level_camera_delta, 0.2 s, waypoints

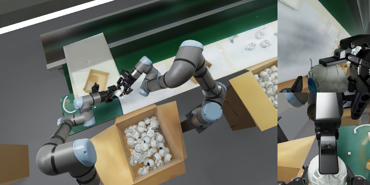R -148 1184 388, -66 45 -60, -57 23 79, 61. L -143 1182 392, 76 50 41, 30 -84 45, 87. Camera 1379, 0 95 31, 100 0 0

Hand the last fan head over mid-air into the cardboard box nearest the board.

R500500500500500500459 L500500500500500500460
